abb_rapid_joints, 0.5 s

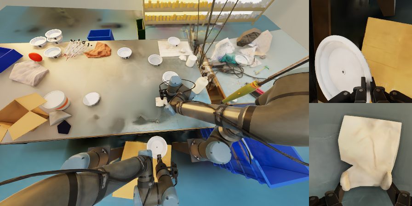R joints -48 -104 -125 -41 89 -53, 429 -184 7, 0 0 -100, 100 8 0, 75. L joints -180 -111 -128 -33 113 -5, -32 -57 -27, 37 2 -93, -93 -6 -37, 9. Camera 89 7 757, 40 -8 -91, -8 -100 5
T_ROB_R: MoveAbsJ [-48.3,-104.4,-125.5,-41.4,89.5,-53.1], vmax, fine, tool0;
T_ROB_R: g_MoveTo 75.4;
T_ROB_L: MoveAbsJ [-179.9,-111.0,-128.3,-33.4,112.5,-4.8], vmax, fine, tool0;
T_ROB_L: g_MoveTo 9.2;

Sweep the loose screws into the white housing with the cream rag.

T_ROB_R: MoveAbsJ [-45.6,-106.3,-122.9,-42.1,88.9,-68.2], vmax, fine, tool0;
T_ROB_R: g_MoveTo 75.6;
T_ROB_L: MoveAbsJ [-179.9,-114.3,-128.8,-29.9,112.5,-4.8], vmax, fine, tool0;
T_ROB_L: g_MoveTo 0.3;
